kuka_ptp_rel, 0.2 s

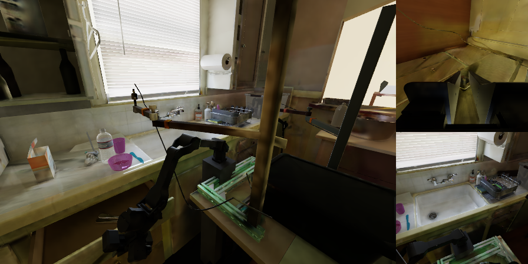R joints 100 158 100 6 22 -82, -38 590 32, 27 64 -72, 0 75 66, 16. Camera -508 616 643, 70 -62 -35, -66 -75 1

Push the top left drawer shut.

PTP_REL {A1 -0.94, A2 -0.05, A3 -0.46, A4 0.64, A5 -0.19, A6 -0.74}
GRIP(15.7)
